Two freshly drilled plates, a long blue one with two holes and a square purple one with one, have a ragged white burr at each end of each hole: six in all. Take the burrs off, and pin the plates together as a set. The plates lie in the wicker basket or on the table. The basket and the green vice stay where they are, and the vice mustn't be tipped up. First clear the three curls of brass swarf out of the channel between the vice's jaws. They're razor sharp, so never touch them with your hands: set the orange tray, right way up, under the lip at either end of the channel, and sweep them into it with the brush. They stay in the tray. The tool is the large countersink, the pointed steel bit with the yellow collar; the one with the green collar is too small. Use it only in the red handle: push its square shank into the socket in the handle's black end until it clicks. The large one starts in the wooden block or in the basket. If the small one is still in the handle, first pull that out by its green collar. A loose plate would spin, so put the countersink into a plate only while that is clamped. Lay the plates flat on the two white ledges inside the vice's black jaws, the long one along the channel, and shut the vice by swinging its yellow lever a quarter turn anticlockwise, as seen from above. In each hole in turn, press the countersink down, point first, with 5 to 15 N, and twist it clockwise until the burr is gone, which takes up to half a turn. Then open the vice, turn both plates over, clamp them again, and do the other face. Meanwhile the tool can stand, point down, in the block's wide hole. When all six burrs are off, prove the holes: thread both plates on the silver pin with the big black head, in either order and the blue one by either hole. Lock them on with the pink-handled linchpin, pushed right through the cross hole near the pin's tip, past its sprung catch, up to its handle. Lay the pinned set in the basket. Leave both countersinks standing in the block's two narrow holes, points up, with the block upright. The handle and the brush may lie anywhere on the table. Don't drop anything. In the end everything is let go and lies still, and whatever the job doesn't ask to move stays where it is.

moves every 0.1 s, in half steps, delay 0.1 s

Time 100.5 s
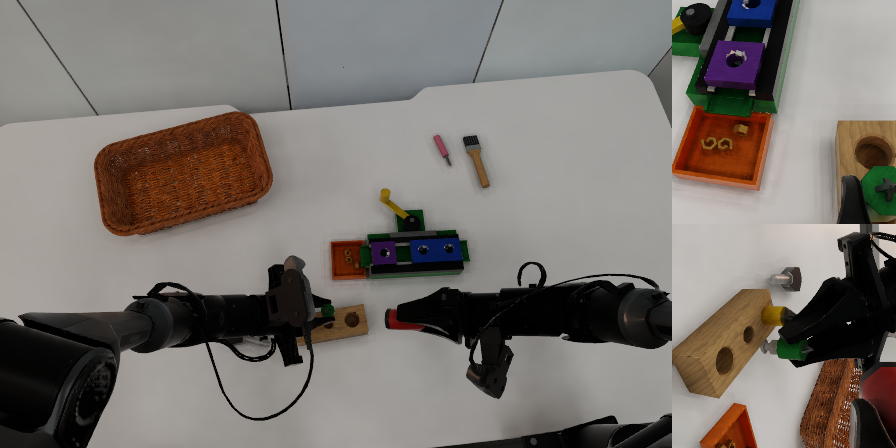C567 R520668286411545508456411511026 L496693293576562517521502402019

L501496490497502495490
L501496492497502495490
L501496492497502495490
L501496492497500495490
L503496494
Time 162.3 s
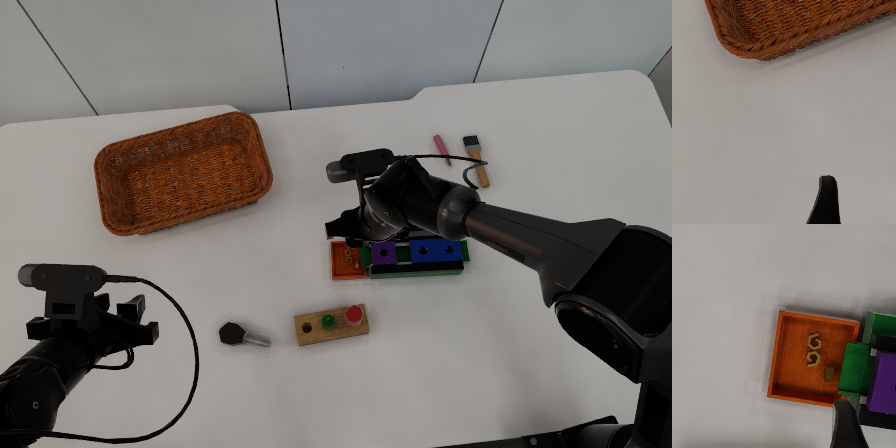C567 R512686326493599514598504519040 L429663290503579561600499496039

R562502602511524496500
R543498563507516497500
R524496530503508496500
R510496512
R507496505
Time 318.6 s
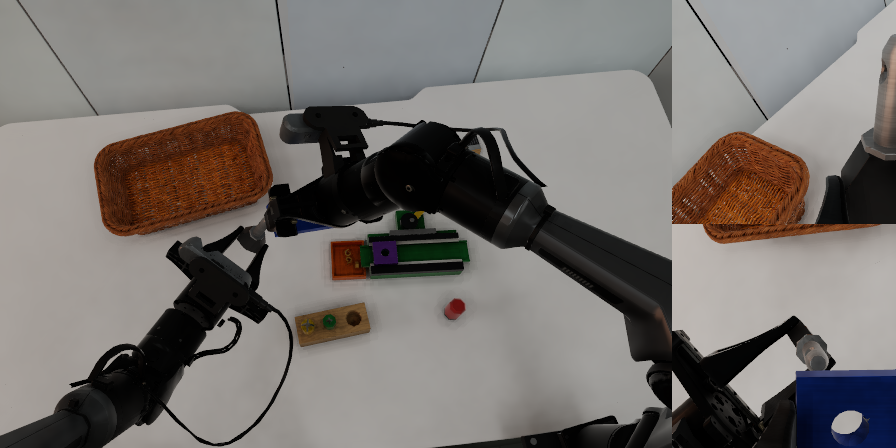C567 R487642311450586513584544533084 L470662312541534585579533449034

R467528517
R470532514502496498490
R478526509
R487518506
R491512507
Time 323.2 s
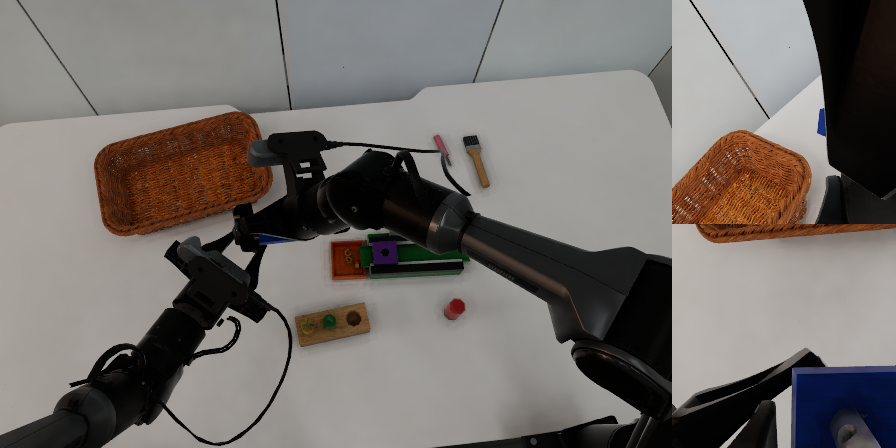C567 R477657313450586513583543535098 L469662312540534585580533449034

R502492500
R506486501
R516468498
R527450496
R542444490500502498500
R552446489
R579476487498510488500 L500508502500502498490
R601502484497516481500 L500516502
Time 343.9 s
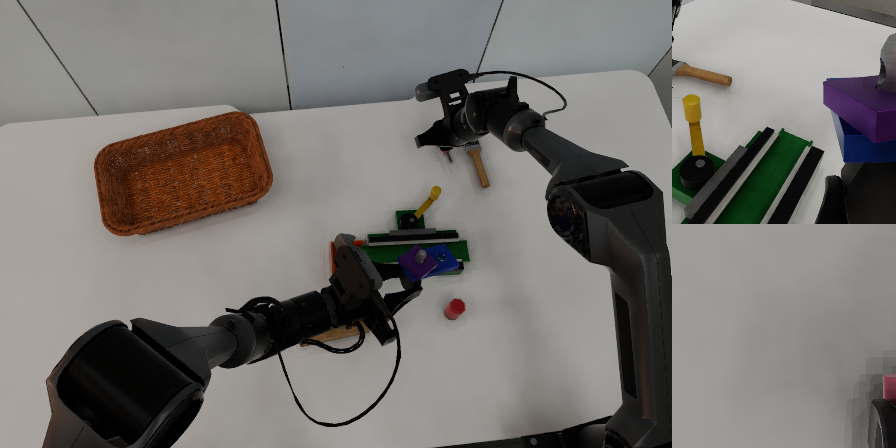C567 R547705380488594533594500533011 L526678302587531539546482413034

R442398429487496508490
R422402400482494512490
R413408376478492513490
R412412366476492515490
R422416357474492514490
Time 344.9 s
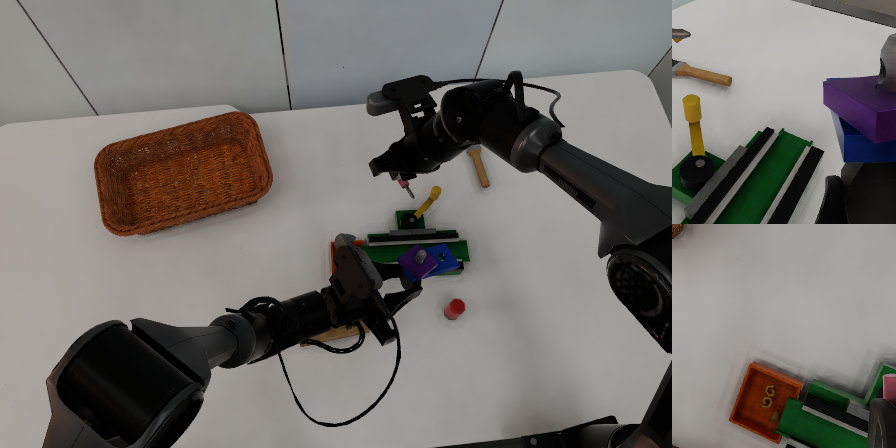C567 R519667336471595512588521543011 L526678302587531539546482413034

R497486394483496504490
R508504418488498502490
R512512447492500501490
R509510469
R502504484
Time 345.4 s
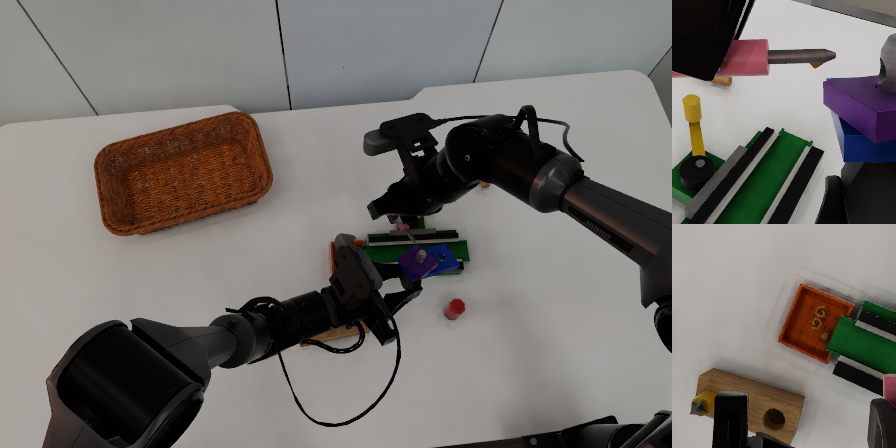C567 R519666322470595505587525543011 L526678302587531539546482413034

R502500488
R501498490
R501498490
R501498490
R501498490
R501500492
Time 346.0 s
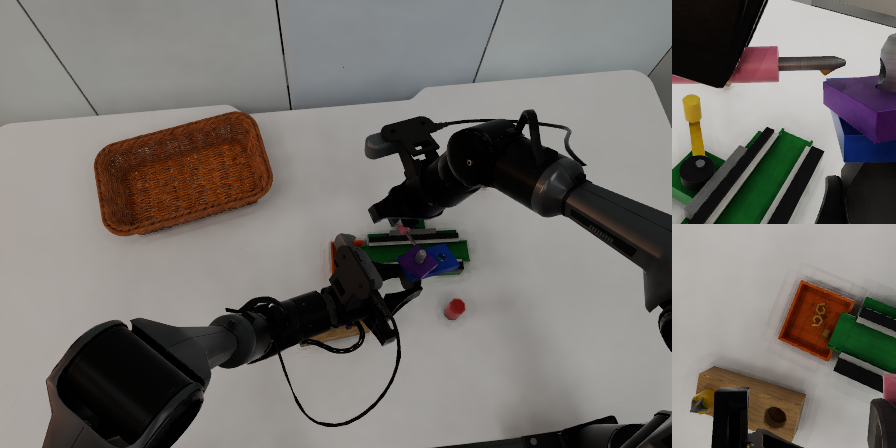C567 R519666321470595506587525543011 L526678302587531539546482413034

R501500494
hold
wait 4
R502502498498500500490
R503502496496500501490
R503504492
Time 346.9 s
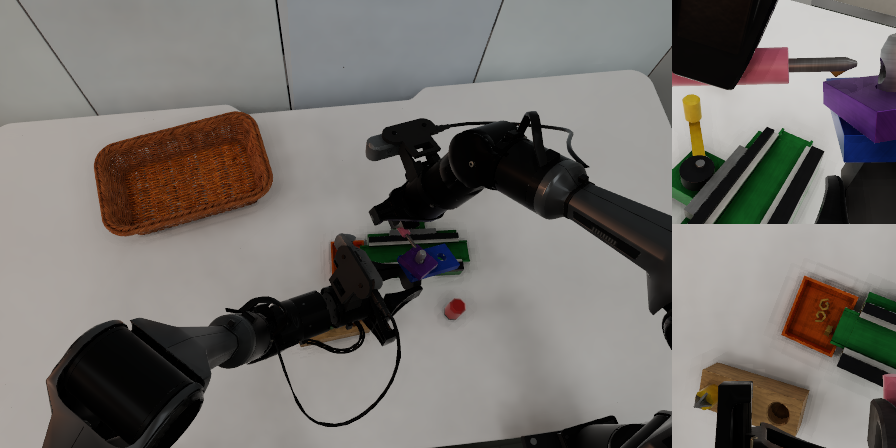C567 R519666321469595505587526542011 L526678302587531539546482413034

R505504495
R505504495496502501490
R504502499
hold
R506500503
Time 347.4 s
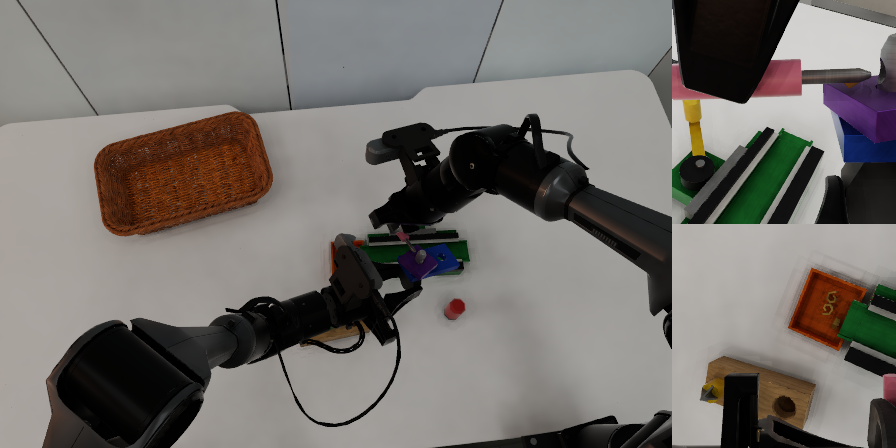C567 R519667319468595503586528542011 L526678302587531539546482413034

R506500503
R504500503
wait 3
R500500498
R501500496
R503500494
R503498492
R503500490
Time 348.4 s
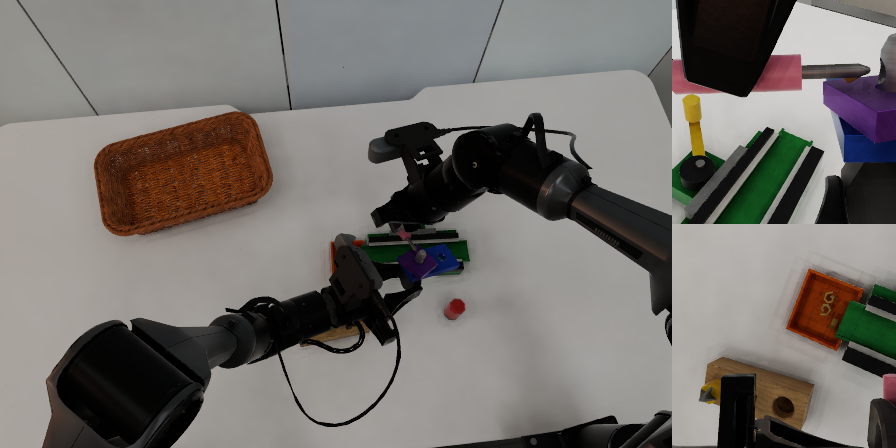C567 R520667319468595503587528541011 L526678302587531539546482413034

R503498490
R504500488
R504498486
R507498483
R507498483
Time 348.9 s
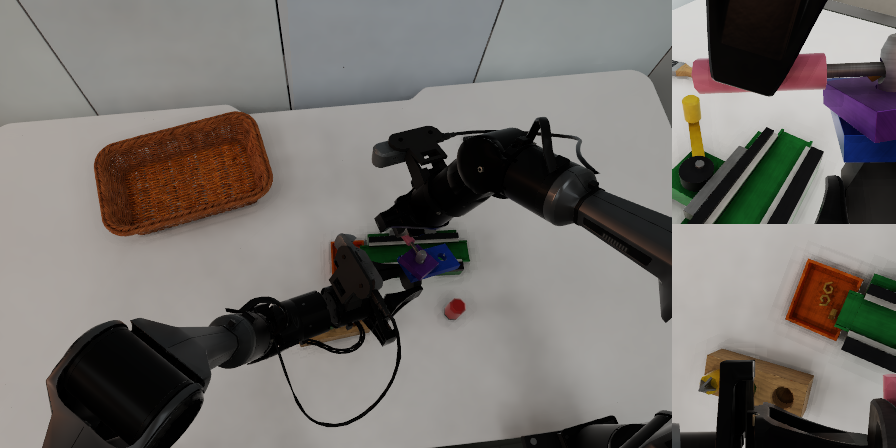C567 R521666317468595502587528541011 L526678302587531539545482413034

R507498483
R507498483 L497502504
R507498481 L495504505
R507500479498498498490 L495504505
R505502482495498495490 L495506507
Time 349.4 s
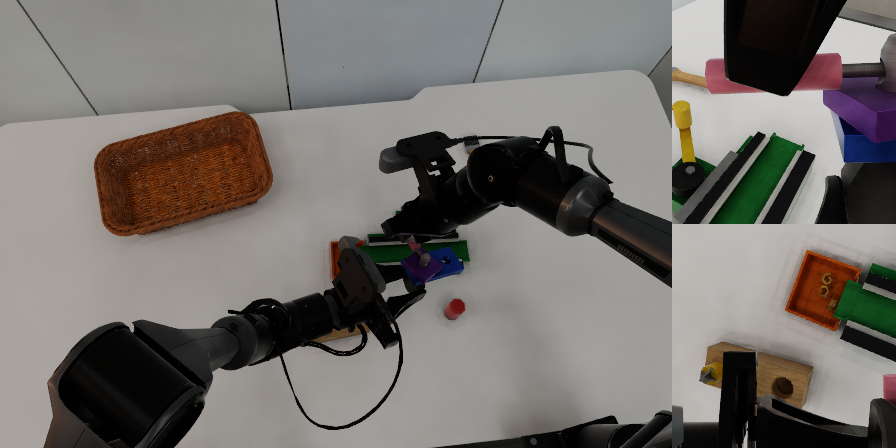C567 R523665314468595503587528541011 L527677301588530538544482412034

R504506486491498495490 L495504505
R503506490487498492490 L497504504
R503506494487498492490 L500504502
R500506498489500492490
R500506498493500493490
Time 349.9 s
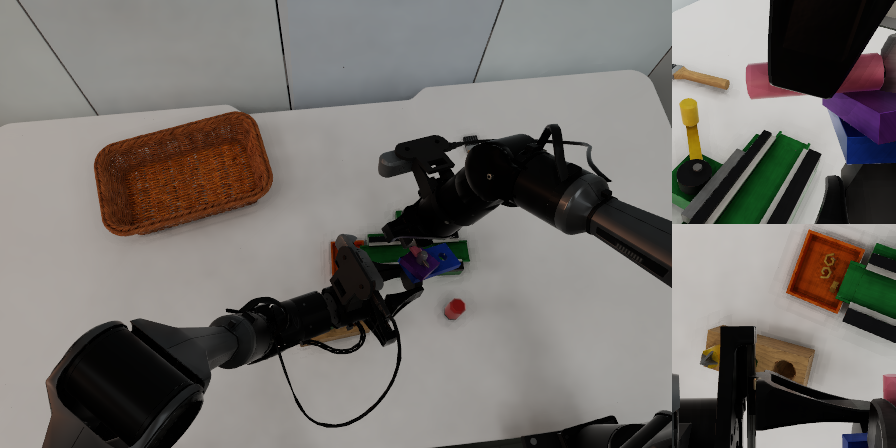C567 R523665313470595498587528540011 L526678302587531538545482412034

R500504498495500495490
R500504498
hold
hold
hold
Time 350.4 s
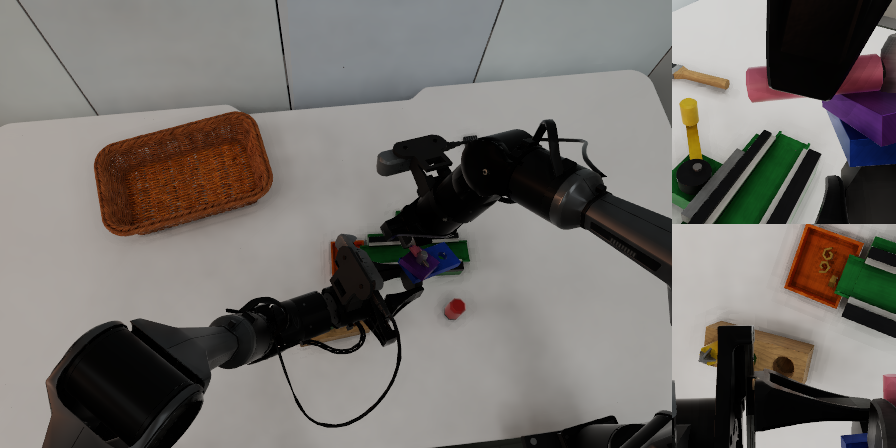C567 R523666313471596496588528539011 L526678302587531538545482413034

hold
hold
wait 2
R500500500500500500524
R500500500500500500524
R500500502500500500518
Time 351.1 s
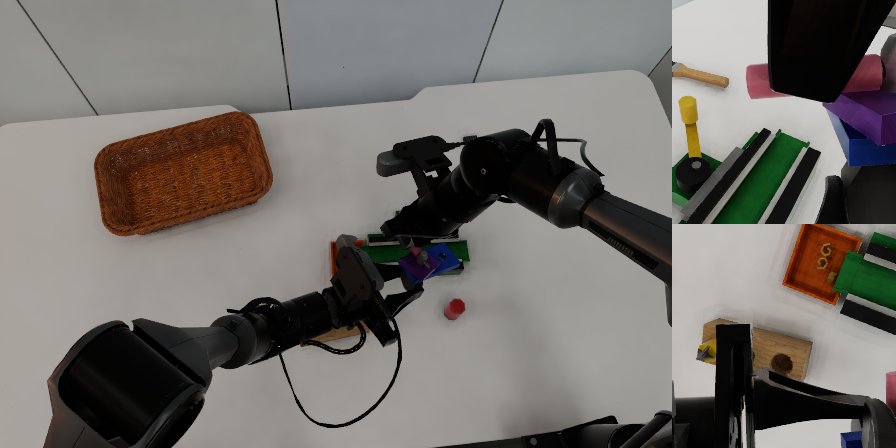C567 R523666312472596495588528538031 L526679302586532539546481413034

R497500504 L502494498
R497498504 L502490498
R499500504 L502492498
L502492498
R499494504 L502492498
R501488504 L502492498
R507468505 L502492498
R514452504 L502494498
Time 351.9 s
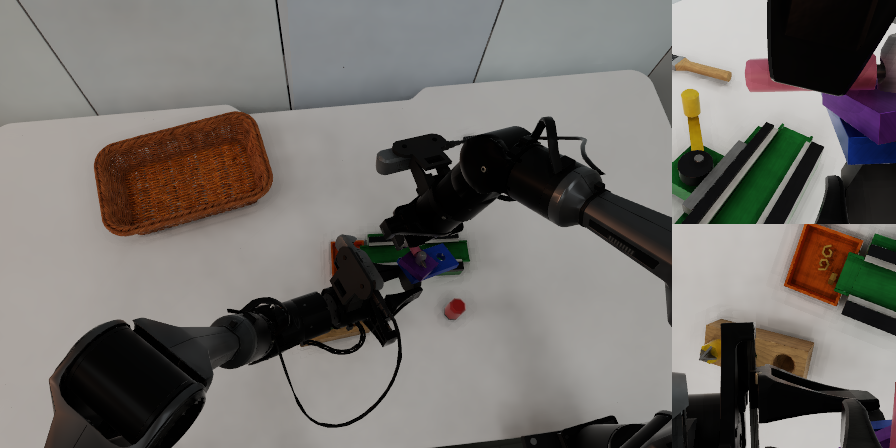C567 R523665313472596495588528539033 L526679302586532539546481413034

R522440503502500502500 L502494500
R530432504506502503500 L500496500
R549452511517504509500 L491498517501496504490
R566474516527504512500 L485500536501490506490
R597500514543506512500 L458504581498476516490
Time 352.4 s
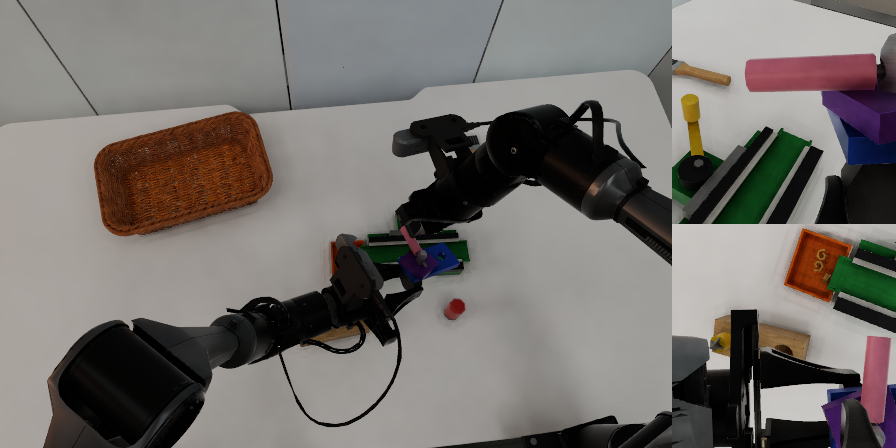C567 R528655314470595499588528539033 L526678303586531539546482413034

R615516517555510512500 L433510615496462526490
R628524507564512507500 L403514639489450531490
R635526502567514500500 L386514645485444530490
R631528489564516491500 L369514636482442528490
R626528482559518484500 L360514625478442527490
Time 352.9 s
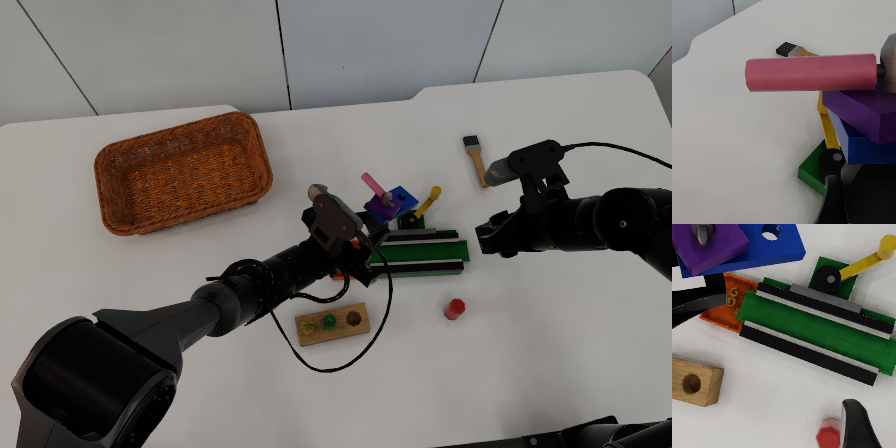C567 R553659314467588534589517542033 L511678326568544559569490428034

R591520483542514486500 L351514610474440525490
R560510491530510488500 L342512598470438524490
R531502498517506494500 L333514581465438519490
R516498500510504497500 L326514568461438519490
R508498501 L320516544456436514490
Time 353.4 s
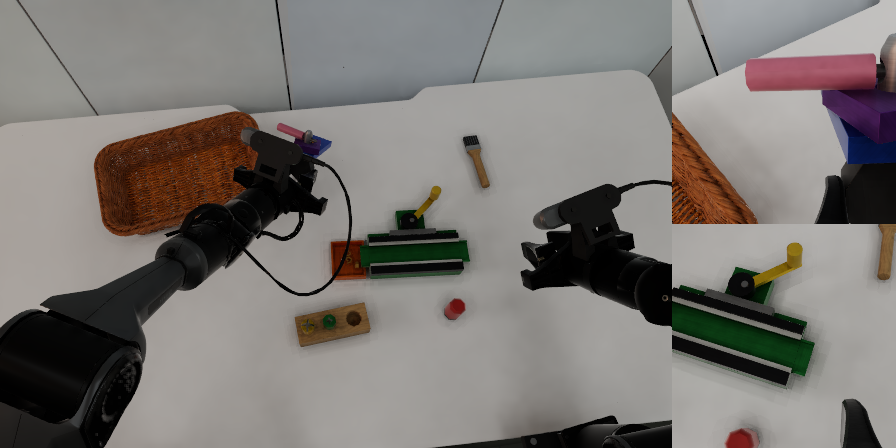C567 R567663311476580555592502538033 L482679349532563571593494463034

R506498499 L316520528452436511490
R506500499 L318528500443436506490
R506500499 L319534478437434503490
R504500499 L328540449430436498490
L339540428425436491490
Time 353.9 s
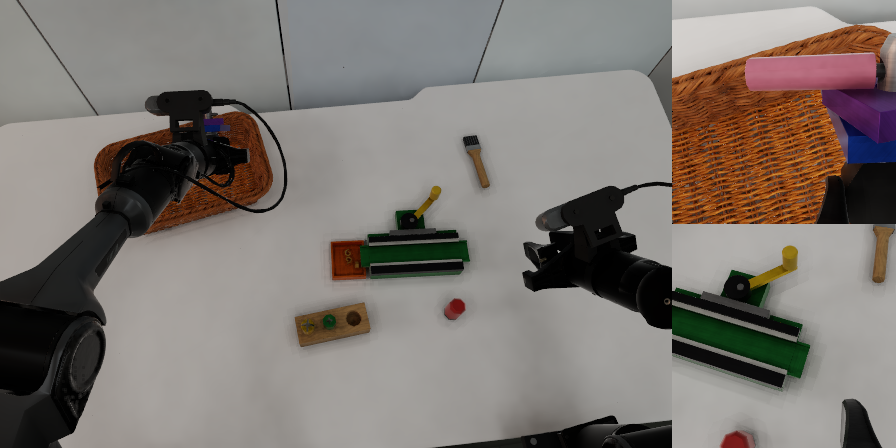C567 R567663311477579556593501537033 L445679355499584555600496508034

L378536424431446486490
L412530424441456485490
L454530443459474488490
L486534460473488492490
L502554474482494495490
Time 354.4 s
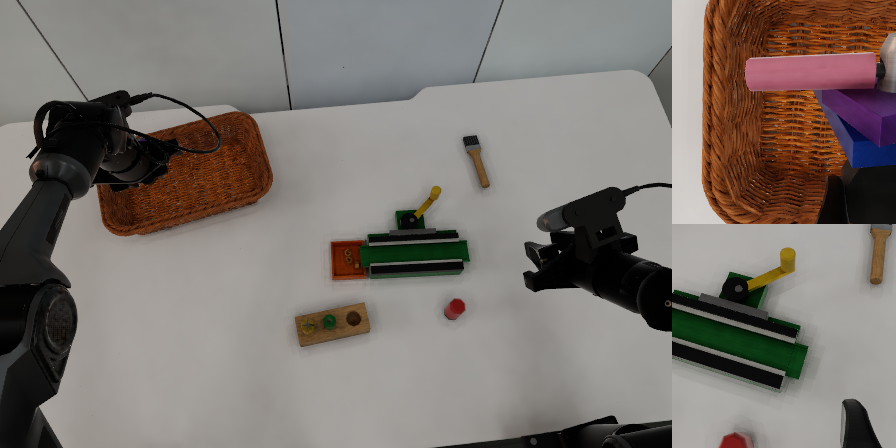C567 R568663311477579557593500537033 L422683345493597522591498541034

L505570480488498498490
L507578483490498499490
L506578485490498499490
L508566485490498499490
L510554485492500499490
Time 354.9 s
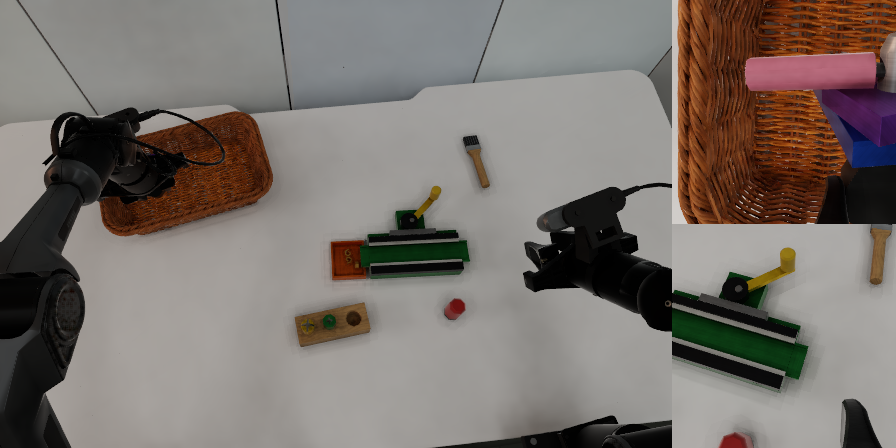C567 R568663311477579557593500537033 L422693345494598520591497542034

L508540485492500499490
L508530485492500501490
L509522483492500501490
L509518483492500501490
L514516486492500501490
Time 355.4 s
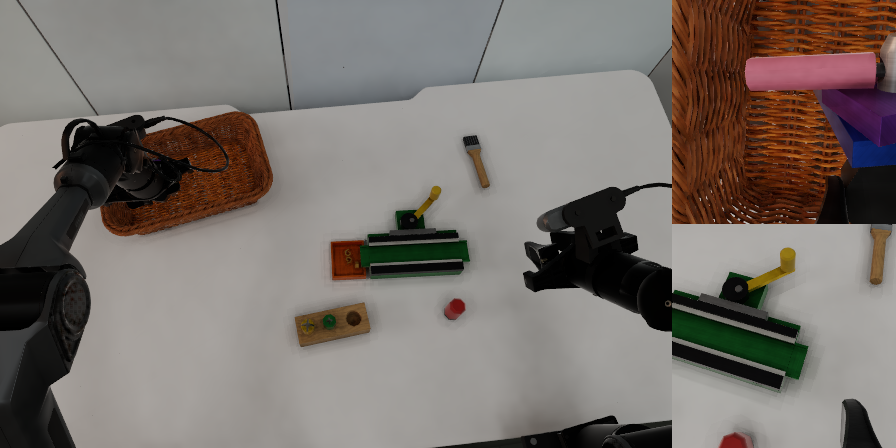C567 R568663311477579557593500537033 L423697345494598520591497542034

L520514487490500501490
L526514490490500501490
L531512492490500501490
L533514493490500501490
L533514493490500501490
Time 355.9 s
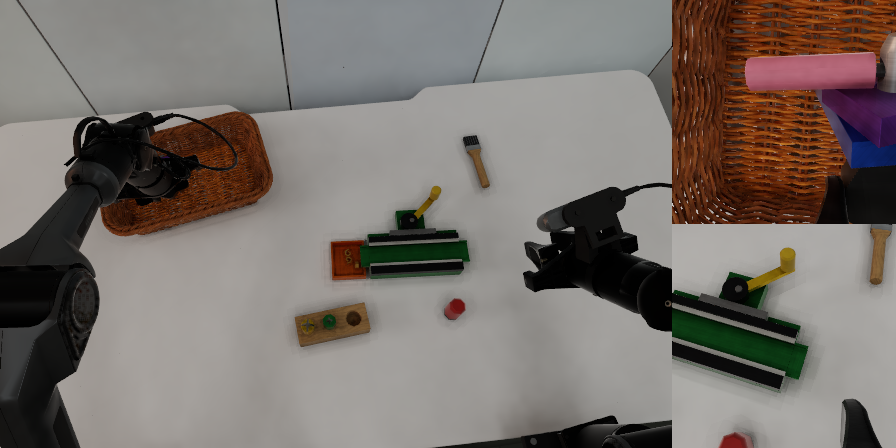C567 R568663311477579557593501537033 L427697348494598521591496542034

L533516493490500501490
L533518493488500500490
L531522494488500502490
L531524494488500502490
L529528494490500503490
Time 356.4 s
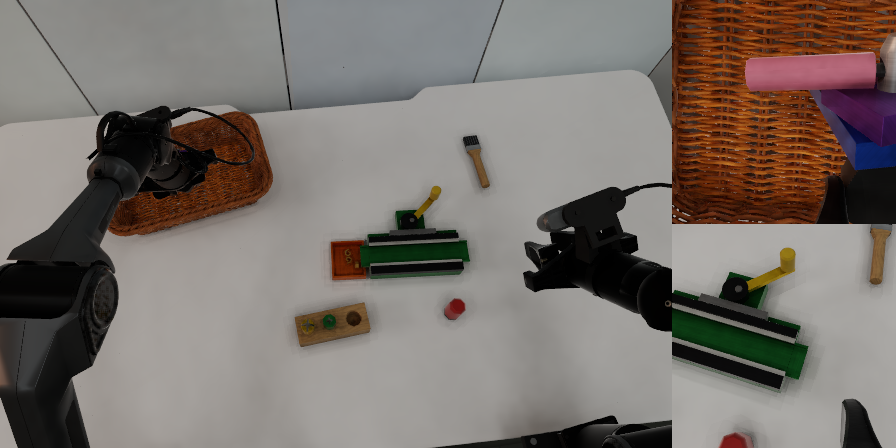C567 R568663311477579557593501537033 L433698351495597522591496541034

L527536492488500502490
L526544490486500502490
L522550487486498502490
L517556482484498502490
L511560479482498501490
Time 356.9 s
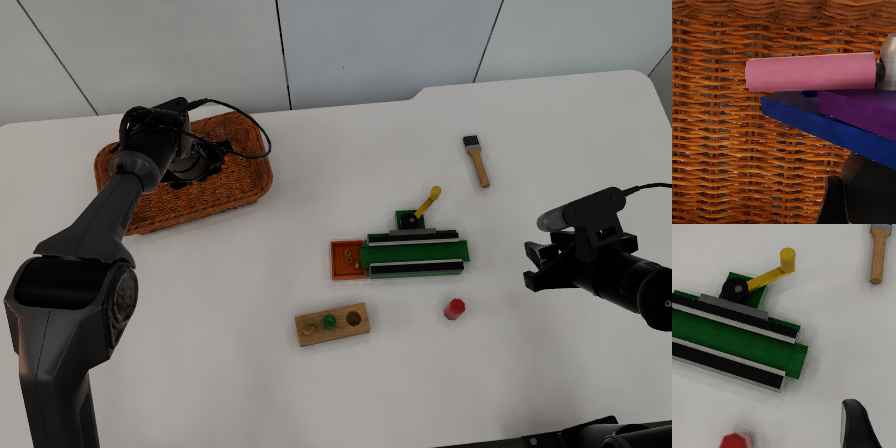C567 R568663311477579557593501537033 L439700355495597524591495541034

L509554481484498502490
L509544483486498502490
L509532483488498502490
L507524481488500502490
L503518478488500502490
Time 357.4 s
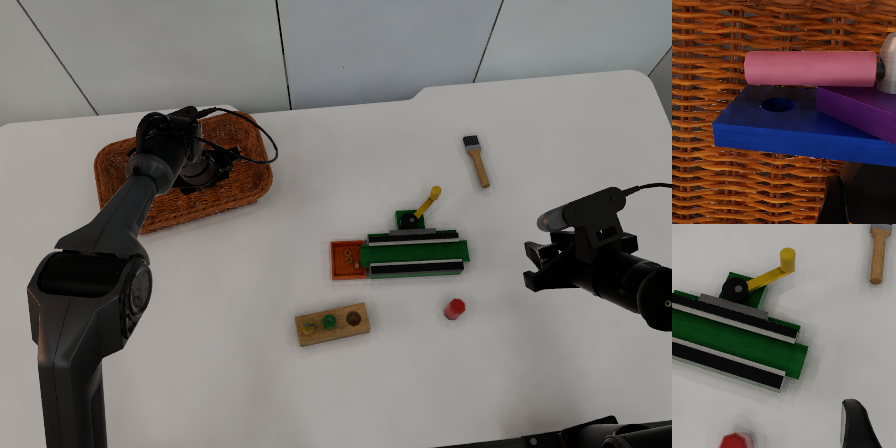C567 R568663311477579557593501537033 L440706356495598522591496542034

L503516476490500503490
L501516476490500503490
L503516476490500503490
L501514478490500503490
L501512482492500503490
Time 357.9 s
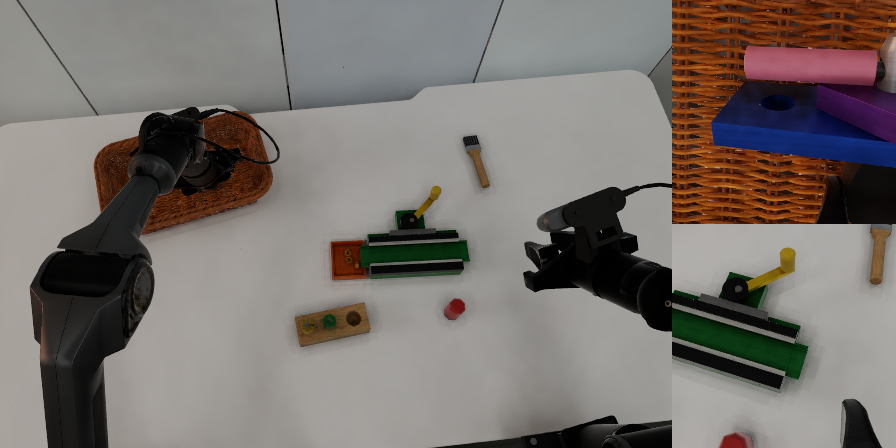C567 R568663311477579557593501537033 L441707355494598520591497541034

L500510488494500501490
L499508494
L499506496
L499504496
L498504498
L498504498
L498504498
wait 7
L500502498500500500523
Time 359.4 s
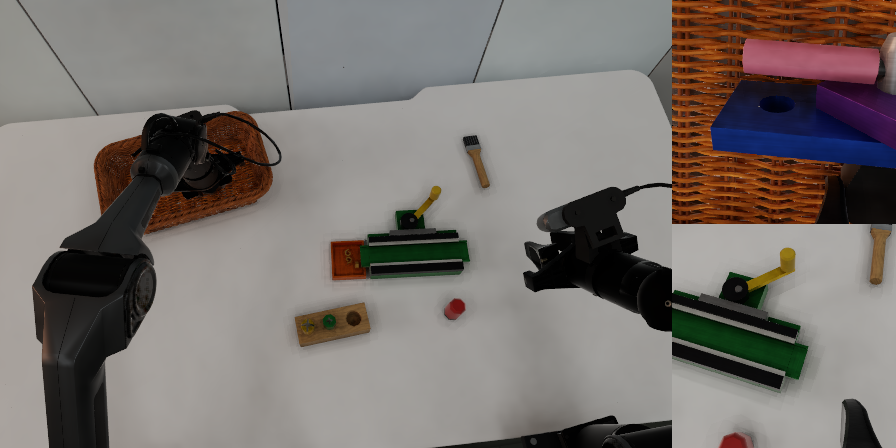C567 R568663311477579557593501537033 L441707354494598518591498541034

L500502498500498500523
L500502498500498500519
hold
L499492504
L499492504
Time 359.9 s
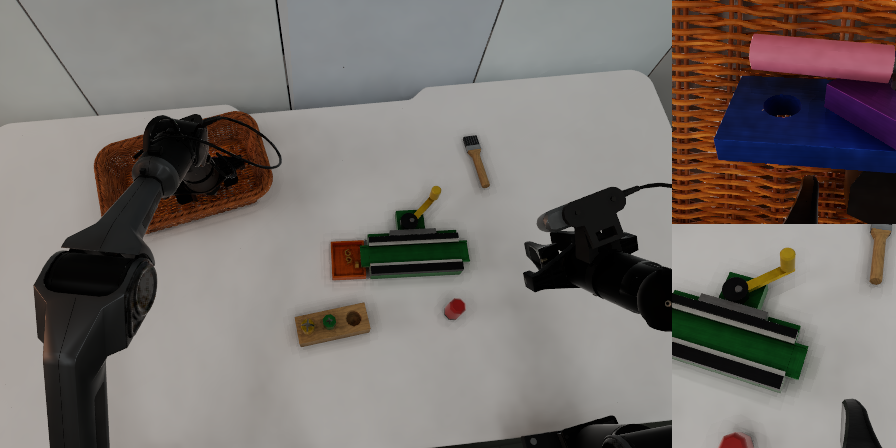C567 R568663311477579557593501537033 L441709353494598516591499542055

L499492504
L499488504
L500482502
L502468500
L503454496502502500500
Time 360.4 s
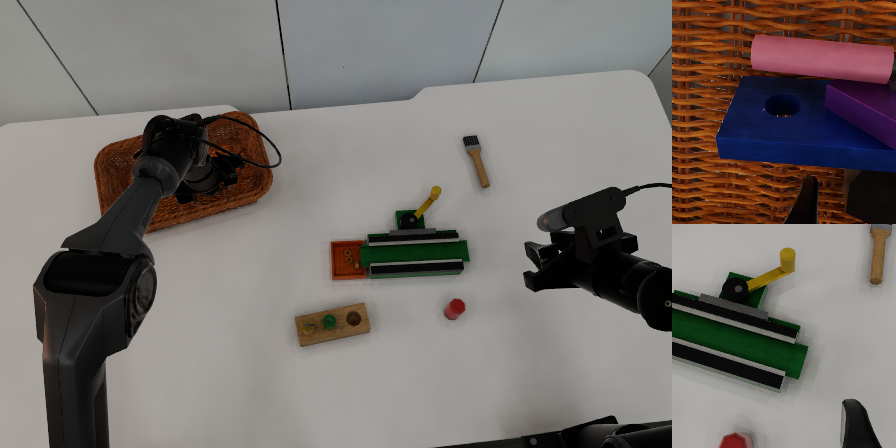C567 R568663311477579557593501537033 L441708353494598517591499542055

L505440493
L506430489
L508424485
L511422483
L512442486
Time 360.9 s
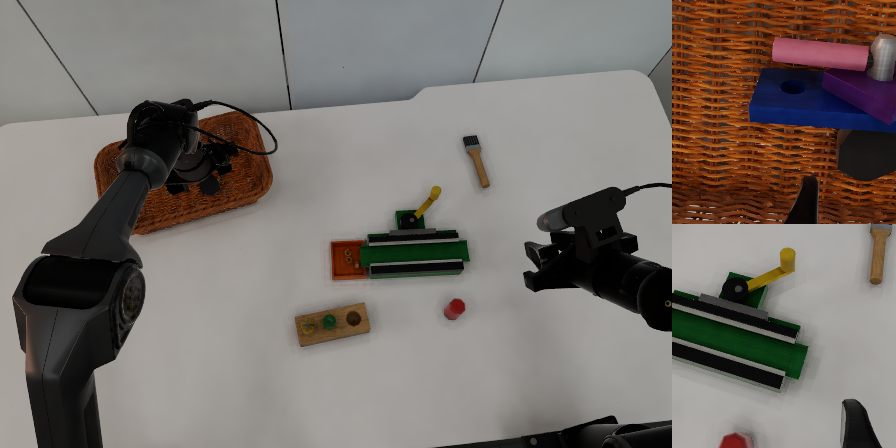C567 R568663311477579557593501537033 L440696352493598518590498543055

L512462490
L511482494
L509490495
L508492497
L510494499
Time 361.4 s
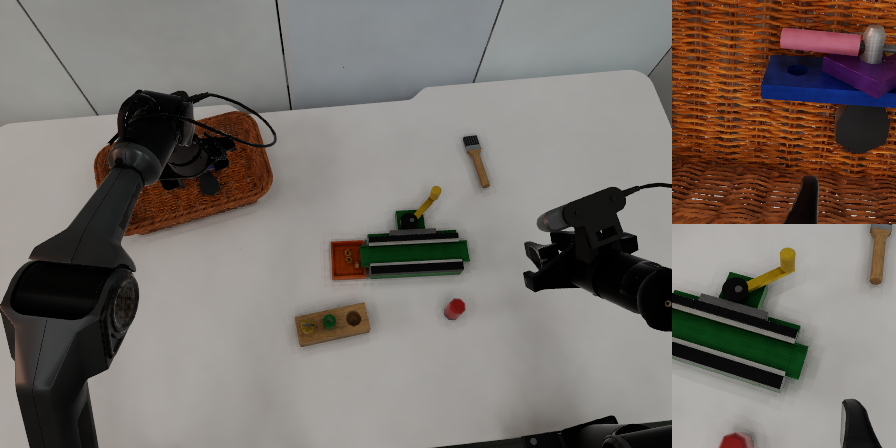C567 R568663311477579557593501537033 L441690351493598517590499543055

L510494499
L510494499
L508494501
L504496501
L502496500
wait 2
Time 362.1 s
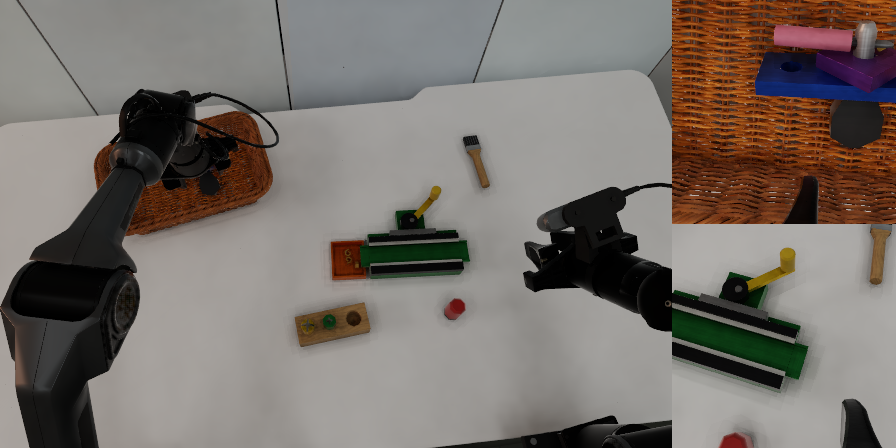C567 R568663311477579557593501537033 L442689350493598517591499542055

hold
hold
hold
hold
hold
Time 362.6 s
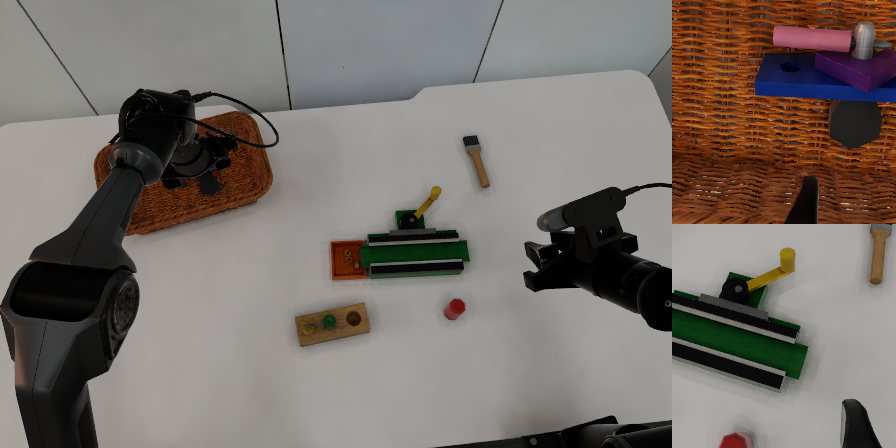C567 R568663311477579557593501537033 L442689350493598518591499542055

hold
hold
hold
hold
hold
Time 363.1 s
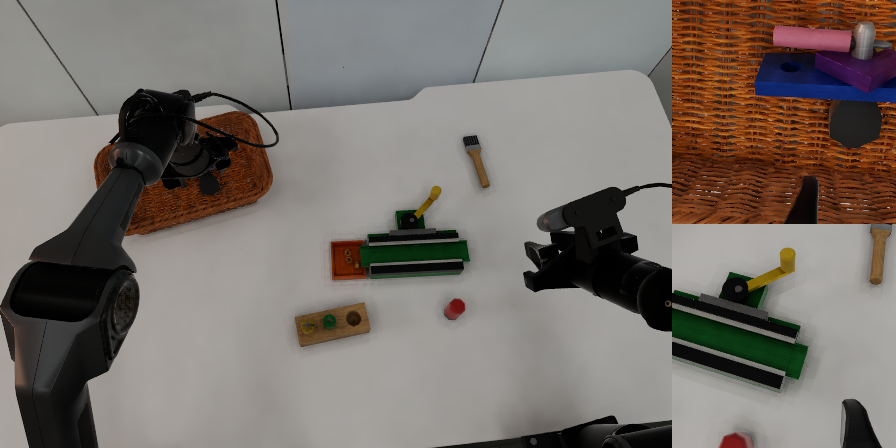C567 R568663311477579557593501537033 L442689350493598518591499542055

hold
hold
hold
hold
hold
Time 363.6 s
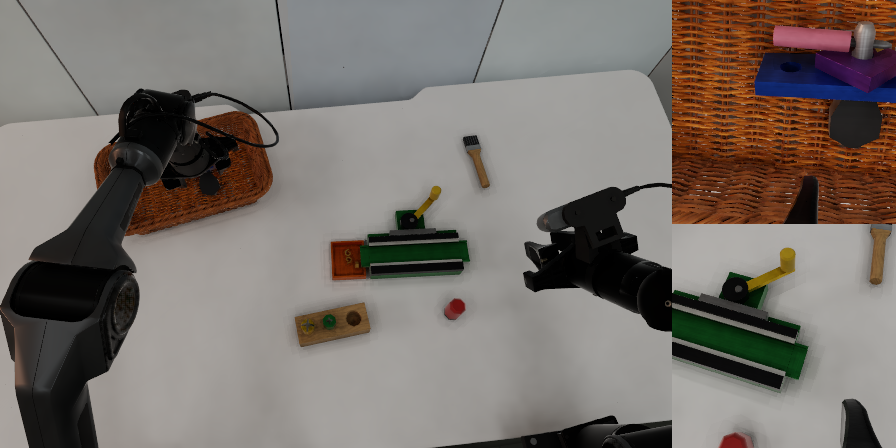C567 R568663311477579557593501537033 L442689350493598518591499542055

done
